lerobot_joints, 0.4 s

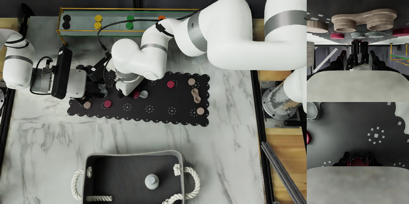R joints -5 30 -68 1 38 33, 46 4 21, 0 1 -100, 76 -65 -1, 30. L joints 10 6 -13 189 61 -180, 41 113 52, -1 -94 -34, 100 -1 0, 45. Camera -340 -81 978, 34 1 -94, 1 -100 -1
{"right_j1.pos": -4.7, "right_j2.pos": 30.2, "right_j3.pos": -68.4, "right_j4.pos": 1.1, "right_j5.pos": 37.9, "right_j6.pos": 33.4, "right_grip.pos": 33, "left_j1.pos": 9.9, "left_j2.pos": 6.0, "left_j3.pos": -13.4, "left_j4.pos": 188.5, "left_j5.pos": 61.4, "left_j6.pos": -180.2, "left_grip.pos": 51}

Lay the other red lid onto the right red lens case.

{"right_j1.pos": -5.2, "right_j2.pos": 26.7, "right_j3.pos": -66.8, "right_j4.pos": 0.9, "right_j5.pos": 40.0, "right_j6.pos": 37.6, "right_grip.pos": 45, "left_j1.pos": 9.9, "left_j2.pos": 6.0, "left_j3.pos": -13.4, "left_j4.pos": 188.5, "left_j5.pos": 61.4, "left_j6.pos": -180.2, "left_grip.pos": 52}
